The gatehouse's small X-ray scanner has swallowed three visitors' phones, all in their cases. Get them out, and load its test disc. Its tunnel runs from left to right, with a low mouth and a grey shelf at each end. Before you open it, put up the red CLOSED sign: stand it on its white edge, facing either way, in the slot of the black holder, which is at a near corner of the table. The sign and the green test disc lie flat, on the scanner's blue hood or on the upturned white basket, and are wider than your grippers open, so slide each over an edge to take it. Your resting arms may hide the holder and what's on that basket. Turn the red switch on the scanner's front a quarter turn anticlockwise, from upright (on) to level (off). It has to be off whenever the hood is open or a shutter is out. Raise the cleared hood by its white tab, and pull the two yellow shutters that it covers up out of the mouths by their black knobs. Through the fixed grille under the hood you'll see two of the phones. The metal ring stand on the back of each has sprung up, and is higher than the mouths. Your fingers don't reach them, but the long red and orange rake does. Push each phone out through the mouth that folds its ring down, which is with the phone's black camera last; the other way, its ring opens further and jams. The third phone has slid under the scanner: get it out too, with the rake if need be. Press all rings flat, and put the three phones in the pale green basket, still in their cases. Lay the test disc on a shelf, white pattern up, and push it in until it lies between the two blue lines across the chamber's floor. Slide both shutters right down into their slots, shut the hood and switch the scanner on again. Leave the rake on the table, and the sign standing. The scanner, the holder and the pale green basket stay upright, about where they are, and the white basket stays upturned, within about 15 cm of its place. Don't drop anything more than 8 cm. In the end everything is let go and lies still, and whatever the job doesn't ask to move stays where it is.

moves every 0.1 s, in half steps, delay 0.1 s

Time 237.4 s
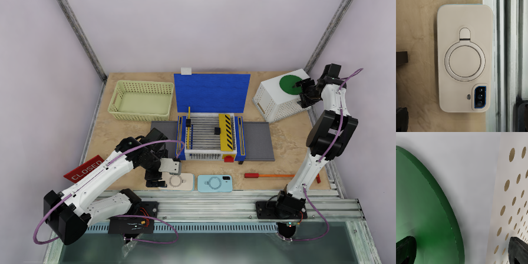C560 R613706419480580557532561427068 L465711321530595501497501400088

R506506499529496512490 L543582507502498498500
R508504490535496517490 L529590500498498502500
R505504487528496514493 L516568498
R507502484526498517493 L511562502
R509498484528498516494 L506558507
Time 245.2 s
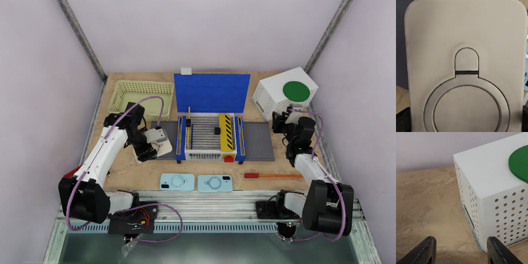C560 R583697386486529595598516510039 L448705346524597508546496411075

R501516496510490461500 L476476610506462501490
R503514497510490461500 L473476609506462501490
R508514500509490459500 L471478609506460501490
R513516503509492459500 L471478609506458501490
R515516503509492459500 L472478605506458501490
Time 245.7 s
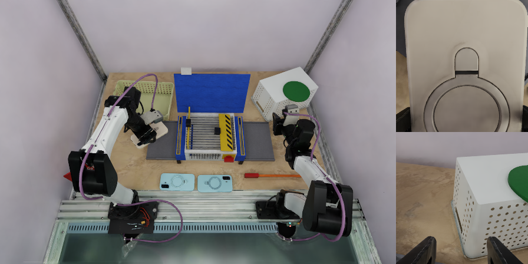C560 R583695386486525596599493516039 L443705363520597510565494425075

R519522504507492459500 L472480605506458501490
R522528505505490460500 L470480605506458501490
R522528507504490462500 L471482599504460501490
R522530507504490462500 L469484597504460501490
R522526507503488460500 L470486595502458502490
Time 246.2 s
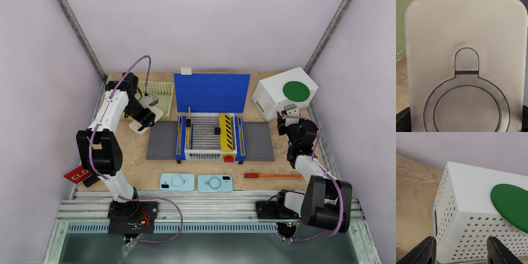C560 R588694387489520597593468517039 L438705382516598513582494443075

R520524508504488462500 L470486587502460502490
R521524510506488462500 L471486589505462503490
R521520510506488462500 L470484587507464503490
R521518512506488462500 L471482589509466502490
R521514510508488461500 L467482591511464502490
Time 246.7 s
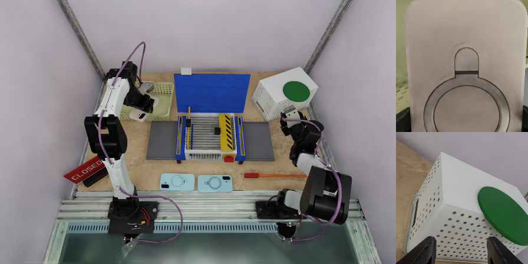C560 R593696388489518598583447519039 L433706399512598516592496462075

R521512512508486461500 L465484592513464503490
R522510514510486463500 L465484590515462503490
R524506515511486459500 L464494588515462503490
R524502517513486456500 L464502588517462502490
R520498516512486462500 L469502571515470503490
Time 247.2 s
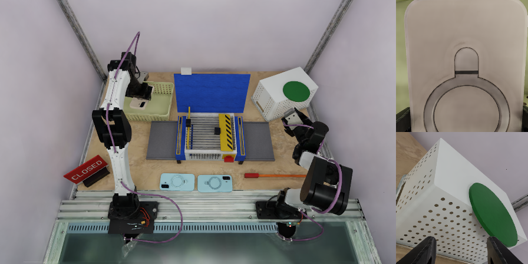C560 R598698389488517598568429520039 L428708416506597524598498481075

R524498517513486458500 L476494546513478503490
R528502516514486454500 L486480528511488504490
R533504519515484447500 L490466521513492503490
R535504519516484445500 L492464520513496501490
R537506518517484447500 L494472518511496502490
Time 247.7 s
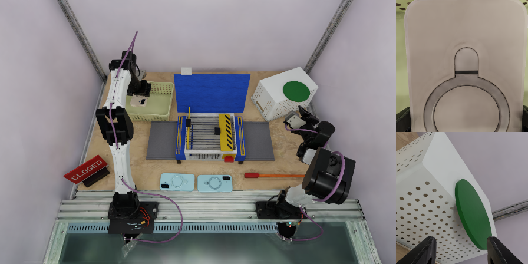C560 R604697391486512598545413517039 L425711421503597525600499491075

R538508516516486451500 L493474516511498502490
R538510516515486449500 L493478514509498502490
R536508516517486449500 L494486510506498501490
R523506513514488460500 L496488509506498501490
R516514515510490471500 L499494504
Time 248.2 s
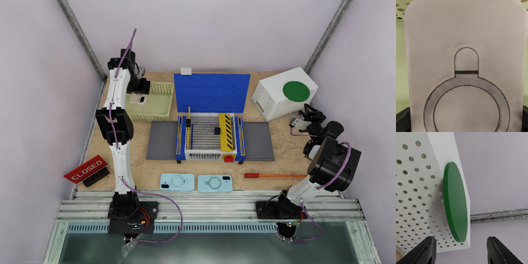C560 R612697394484507598516402510039 L425708423503596528600500492075

R509522512506492480500 L501498504
R512526516503492487500 L501498504
R515530513500494490500
R515528513500496492500
R515528511500496492500
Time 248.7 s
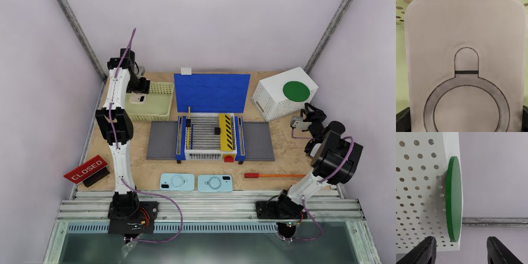C560 R614698396481505598503400505039 L424708423502596530600500492075

R513532511498496492500
R512528510 L501500496
R510524506 L501498496
R507520505 L502496498
R507522505 L502492500
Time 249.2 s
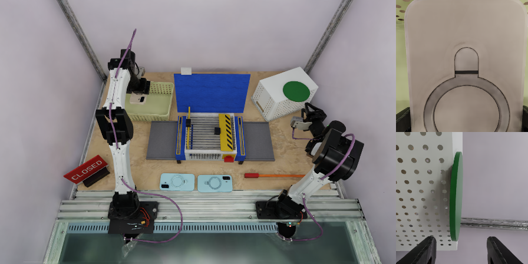C560 R615699397480504598497400504039 L424709423502596529600500492075

R507524505495498505500 L500490500
R507524505495500505500 L500490500
R505522503495500505500 L500490500
R502512500 L500490500
L500490500
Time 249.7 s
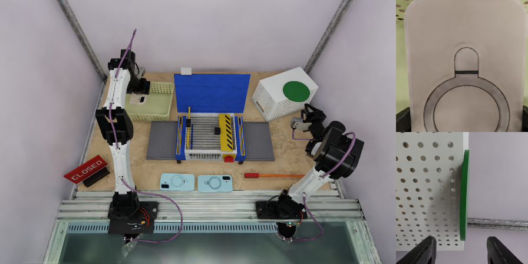C560 R616702397479506598498400505039 L424709423502596529600500492075

L500490500
L500492500
L500492500
L500492500
L500494500
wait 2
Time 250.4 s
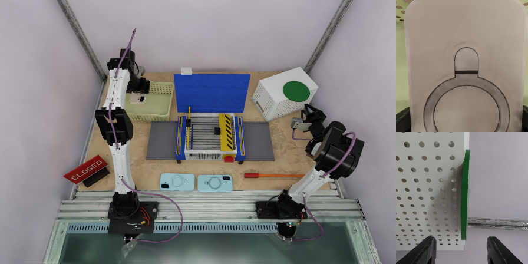C560 R616702397479506598498400505039 L424708423502596529600500492075

hold
R497498521 L499526513506500501490
R493498543 L499554525511500502490
R489496562498502502500 L498580537516500500490
R487502552 L499568541516500500490
R483510545495504505500 L497572533513500501490
R488514540495504505500 L499574521506500501490
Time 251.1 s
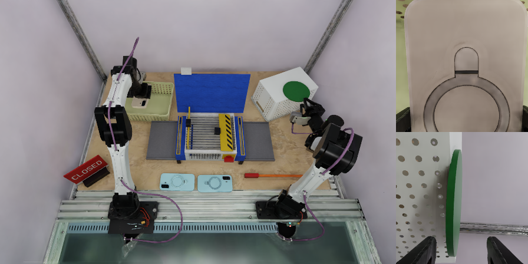C560 R615699404478503598497400503039 L424718424502595532600500492075

R489516543495502505500 L499592504500500500490
R488512540495502503500 L500584498
R491510525495502503500 L501582494496500499490
R493510514495504503500 L500580492494500499490
R494512508495504503500 L499566494
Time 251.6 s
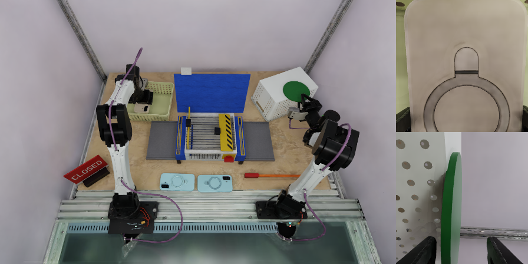C560 R614700410478503598498400503039 L424729424502595532600500492075

R494512508495502503500 L501556494
R493512506494502501500 L501546496
R491512506494502501500 L501546494
R493510506 L500548492494500499514
R497508503 L500548490492500500512
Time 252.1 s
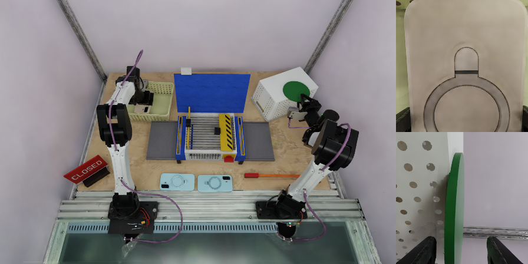C560 R614701411479504598499400504039 L424731425502594533600501492076

R500504502 L500544490492500500510
L499538488492500500500
L501538485490500500500
L501534485490500500500
L502520489494500499500
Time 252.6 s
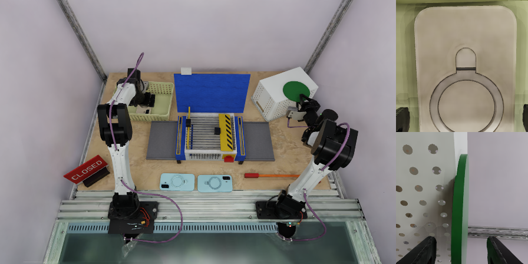C560 R614702411480506598500400506039 L424735424502595532600500492086

L499506494
L501478475490500500500
L502458456482500500500
L504428452479500499500
L501400457482500500500
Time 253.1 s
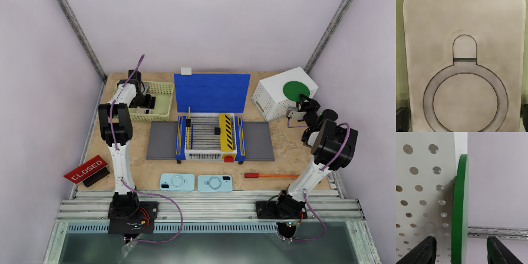C560 R614702411480506598499400506039 L424736421502597526600500493086

L500378473490500500500
L502374489500504500500
L503378495504508501500
L505384503508510500500
L505406503508512500500
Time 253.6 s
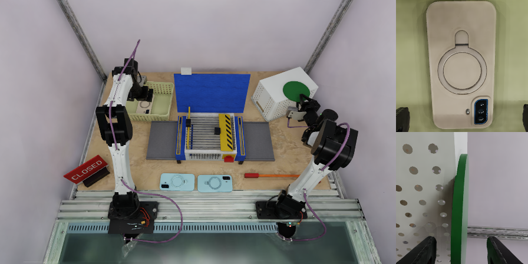C560 R614702411480506598499400506039 L424718421503597525600499492086

L515418484506522501500
L527434463500534500500
L528446461498532500500
L532444444500536500500
L539438426504540499500
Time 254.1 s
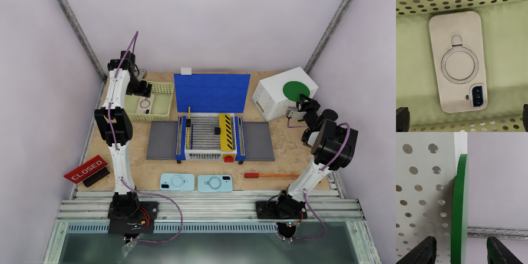C560 R614702411480506598499400506039 L425710420504597525598501482086

L543438417503542497500
L546436424509544496500
L546444430511544495500
L544460424509544496500
L546462422509544496500
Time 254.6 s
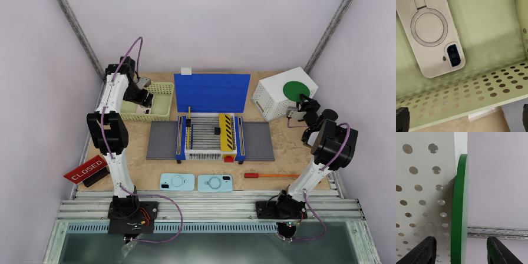C560 R614702411480506598499400506039 L430706403509598518592499462086

L546460422511544495500
L544460422513544495500
L546464420513544495500
L545466418513544495500
L546470420513544495500
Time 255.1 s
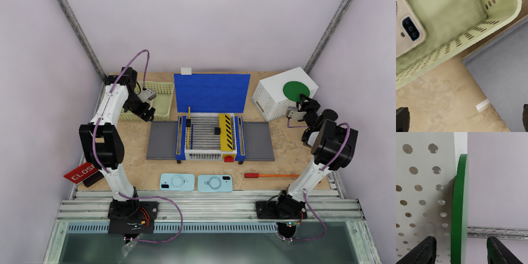C560 R614702411480506598499400506039 L436704385514598515582498442086

L548472420513544495500
L547476418511544493500
L547478416511544493500
L547482416511542493500
L548484413511542493500
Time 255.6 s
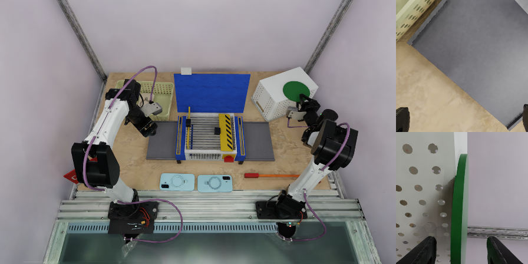C560 R614702411480506598499400506039 L442703369517598514566499425086

L548486413508540492500
L549488415508540492500
L548492413508540492500
L546496412506540492500
L548498411506540492500
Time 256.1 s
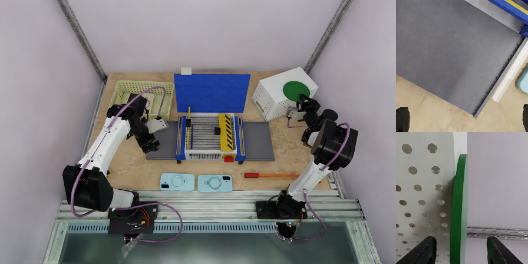C560 R614701411480506598499400506039 L450703352521597513548501412086

L546500414504540491500
L545504416502538491500
L545510416502538491500
L545514416501538494500
L544514422501536494500
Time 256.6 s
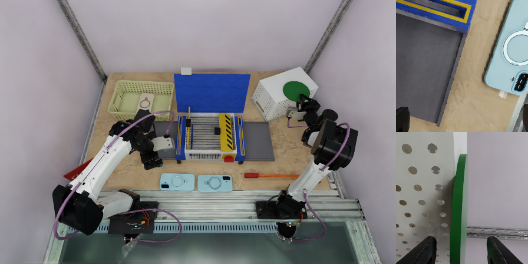C560 R614701411480506598499400506039 L457706336525596510527503404086

L532504450501524494500
L526506461499518494500
L525508466499516494500
L526512461497516495500
L523508466497514495500
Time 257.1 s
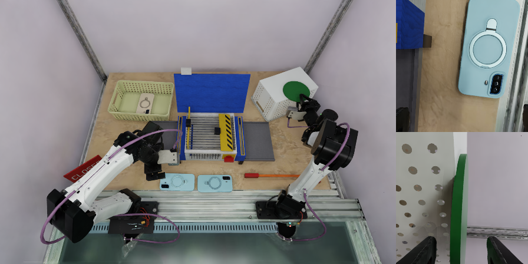C560 R614701411480506598499400506039 L462709327526596505510502401086

L521504473499510494500
L518502478499510494500
L518502478499508494500
L516500480499508494500
L516500480499508494500
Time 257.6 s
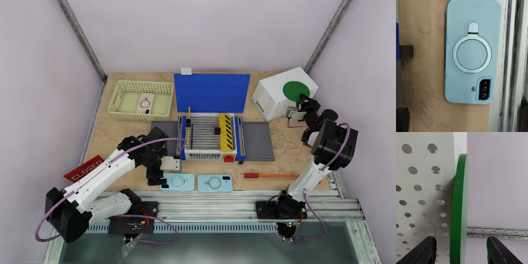C560 R614701411480506598499400506039 L464712322526596502503501400086

L514500480499508496500
L513498485499506496500
L510496490499504496500
L506494492
L505494495
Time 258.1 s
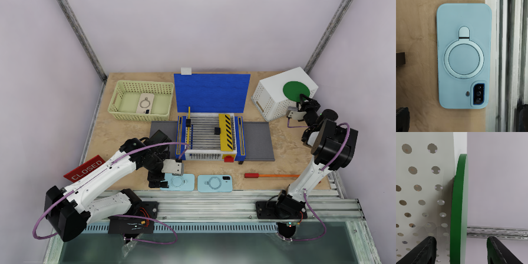C560 R614701411480506598499400506039 L466713320527596500499500400086

L505494495
L505494495
L505494495
L505494495
L503496495
L503498495
hold
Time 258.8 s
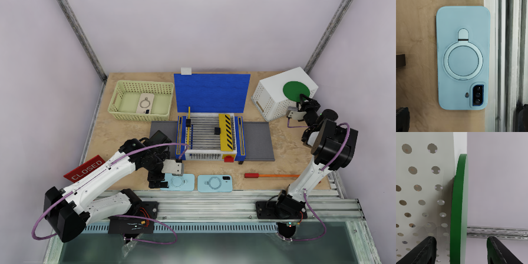C560 R614701411480506598499400506039 L466712320528596501499501400086

hold
hold
hold
hold
R500500500500500500462 L517522511503500495500
R500500500500500500462 L535544519506498492500
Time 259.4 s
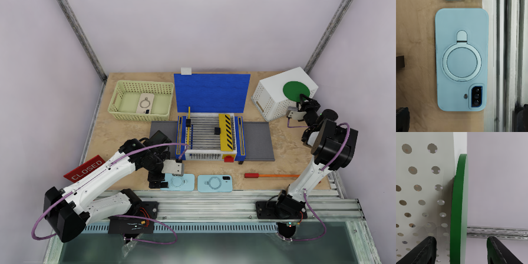C560 R614701411480506598499400506030 L467712320528596500499500400086

R500500500500500500479 L551560527510498488500
R500506498497500503495 L545574519506500492500
R500506498497500503495 L536578514503500495500
R500506498498500502495 L525562509
R500506498 L519556512
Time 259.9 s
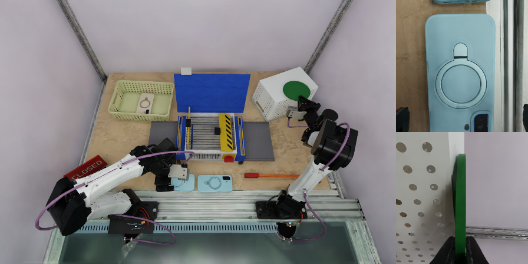C560 R614701411480505598498400504006 L471725319529596499498499400086

R500506498 L518552514505498497500
R500506498 L511558512504498499500
R500506498 L506562507500500502500
R500498498493500506495 L506542509
R499490496485500507495 L507526511
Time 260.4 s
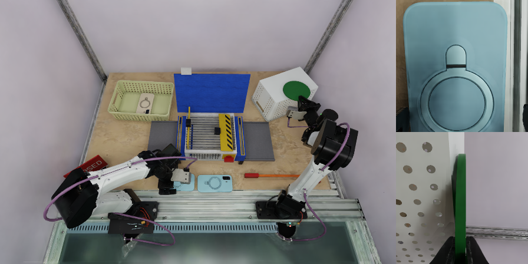C560 R614701411480505598498400504006 L472734319528596498498498400086

R501468496483502514495 L507524511
R503448495480504519495 L507524511
R497426486479506527495 L507524511
R493404479483508533495 L507524511
R494414481492508526495 L507524511
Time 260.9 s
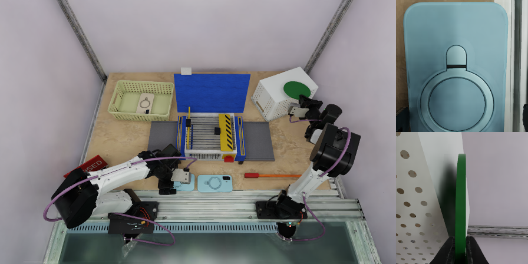C560 R613697410480514597508402516006 L472734319529596498498498400086

R489426478491510531495 L507522511
R484450473486512536495 L507524511
R478462466479514544495 L507524511
R474458457480514546495 L507524511
R473462453480516548495 L507524511
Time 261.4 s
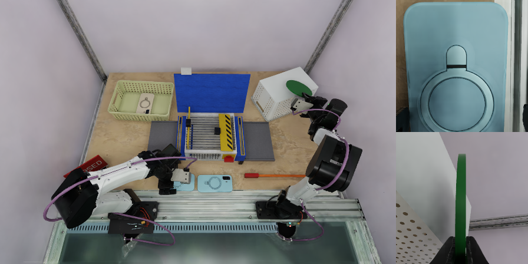C560 R611688406484520596529407525006 L472734319529596498498498400086

R473476451476516550495 L507522511
R472488449475518553495 L507524511
R469494445473518555495 L507522511
R469494443473520555495 L507522511
R467494444475520555495 L507524511
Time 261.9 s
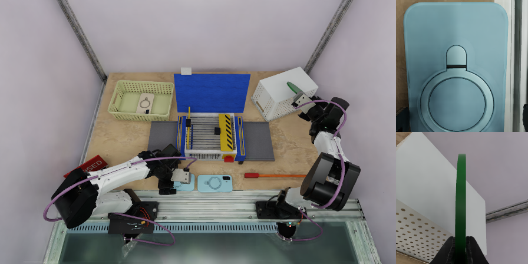C560 R606684398486529595556423532006 L472734319529596498498498400086

R467494446475520555495 L507524511
R467496446475520555495 L507522511
R467498446475520553495 L507524511
R468496448477520552495 L507524511
R468492450479520552495 L507524511
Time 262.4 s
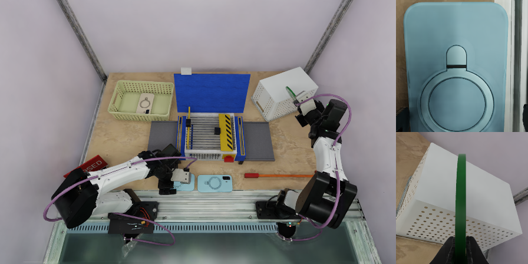C560 R601683389487539591579449534006 L472734319529596498498498400086

R469490454481520551495 L507522511
R468490456481522551495 L507522511
R468488460481522551495 L507524511
R469486462482522549495 L507524511
R472486465482522549495 L507522511
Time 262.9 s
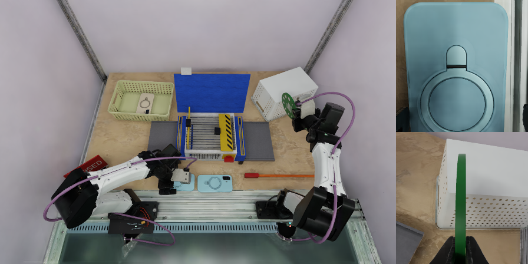C560 R595685381484549586594481528006 L472734319529596498498498400086

R471484470484520549495 L507524511
R471482472484520549495 L507524511
R470480474484520547495 L507524511
R468478474484520547495 L507524511
R466480477486518546495 L507524511
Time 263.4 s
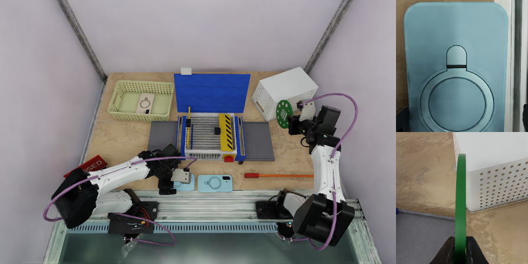C560 R590689375480558579598512516006 L472734319529596498498498400086

R466484477484518549495 L507524511
R464486477484518549495 L507524511
R460486478484516549495 L507522511
R456486479485514551495 L507524511
R456486477483512551495 L507524511
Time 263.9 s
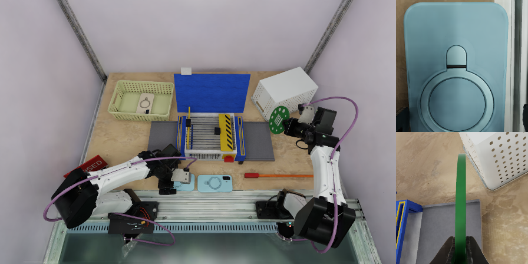C560 R585692370475563573592539498006 L472734319529596498498498400086

R454488478483512551495 L507524511
R452492476481510551495 L507522511
R452492476481510553495 L507522511
R451496474479510554495 L507524511
R453500474479510552495 L507524511
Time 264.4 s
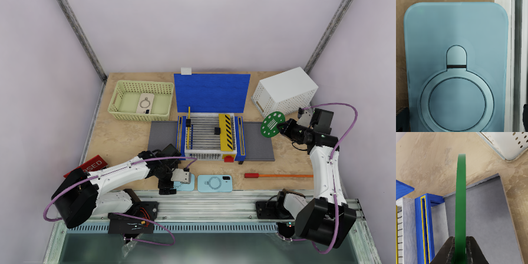C560 R579694367465565567577561482006 L472734319529596498498498400086

R453506472478508548495 L507522511
R453514472476506550495 L507522511
R450516470475506551495 L507524511
R457518473479504544495 L507524511
R464518477483502535495 L507522511
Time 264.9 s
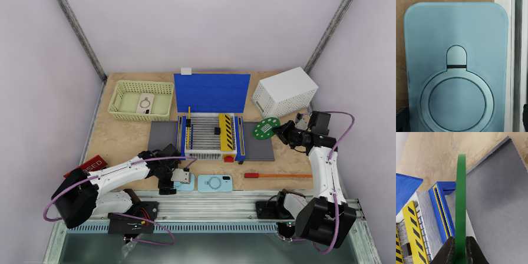C560 R574696363454564561558574466006 L472734319529596498498498400086

R469516480488500527495 L507522511
R474512483493498522495 L507524511
R475510487494496520495 L507524511
R477510489496496517495 L507524511
R477508491498496517495 L507522511
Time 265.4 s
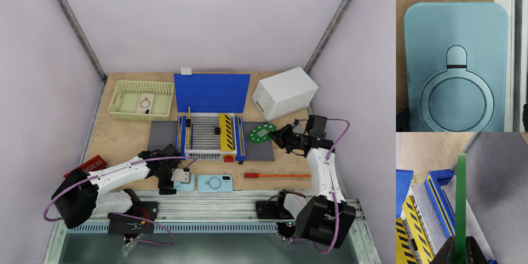C560 R571701361449564557547576456006 L472734319529596498498498400086

R480506492499496515495 L507522511
R483500496503494512495 L507524511
R483494498506494509495 L507524511
R485492499506494509495 L507524511
R485492499506494509495 L507524511
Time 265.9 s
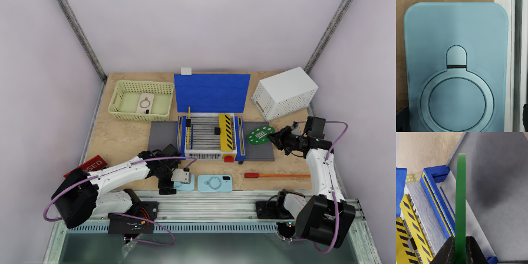C560 R570702359448564556544576453006 L472734319529596498498498400086

R485492499506494509495 L507522511
R487492499506494507495 L507522511
R492494500505496505495 L507524511
R496494499 L507524511
R498496500 L507524511
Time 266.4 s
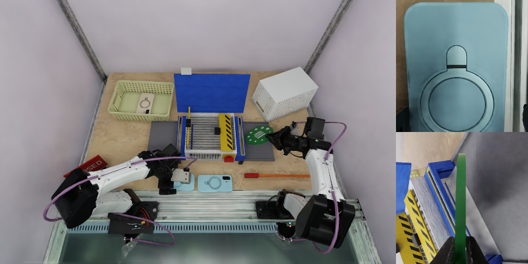C560 R568702359444561556542579456006 L472734319529596498498498400086

L507524511
L507524511
L507524511
L507524511
L507524511
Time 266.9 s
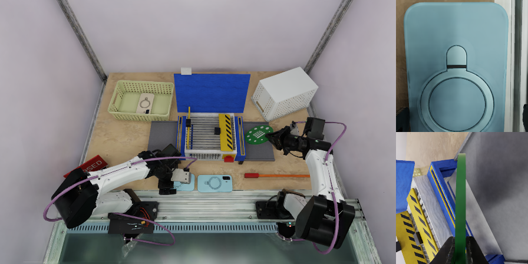C560 R568701359443560556542580457006 L472734319529596498498498400086

L507524511
R503522503502500498495 L507502515
R504544509505500497495 L506480517
R503558503502500498495 L506482517
R502558502498500498495 L505484515
R503534505 L505496513
R504516507 L505502513504502499500
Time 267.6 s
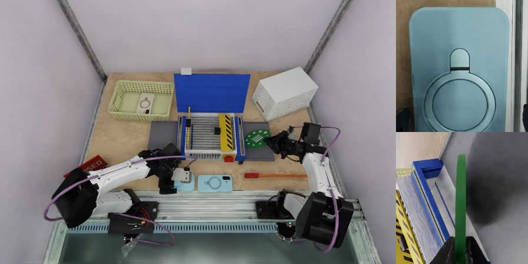C560 R568709359443560556542580457006 L473734319529596498498498400086

R505512503 L505508515
R504512501 L507514515
R504512501498502498527 L504522509
R504512501498502498527 L499528504
R502512502498502498522 L497524503
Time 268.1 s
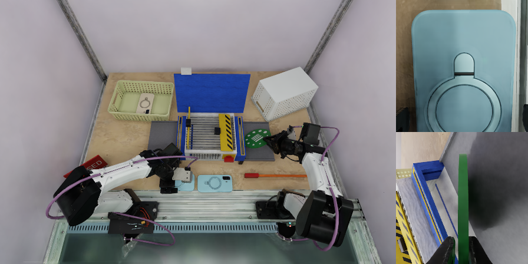C560 R568710359443560556542580458020 L473735320529596498498499400086

R502510500 L499516504
R502506500 L502508508
R502504500 L500506508
R507514496500498498500 L497508505
R512524491503496497500 L497508505
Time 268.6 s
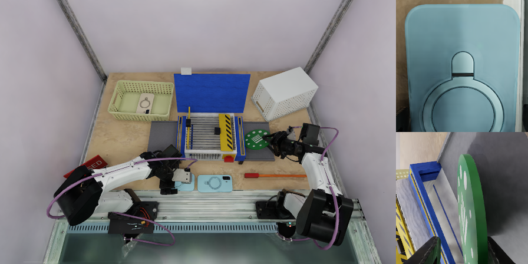C560 R568711359443560556542580458031 L473737320530595499498499400086

R517534486503496497500 L497506503
R519536483505496497500 L499504504
R516534480506494499500 L498502502
R511534475504492501500 L498502502
R511526469503490503500 L496502501
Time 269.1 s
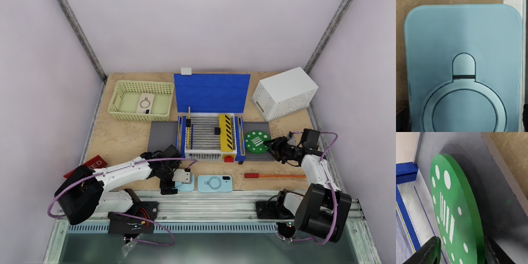C560 R571719356444563555544578455031 L474738320530595499498500400086

R515518468503490503500 L496502501
R522504472505496503500
R531504473501502504500
R521504475
R507504478495498505500
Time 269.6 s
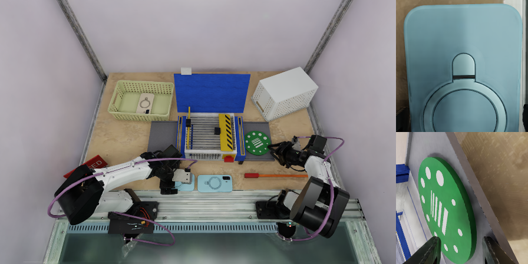C560 R576721353445560557543580458031 L474738320530595499497500400086

R503504512497498503500
R507502541496502501500
R507504560
R510504570495504497500
R512502571495508495500
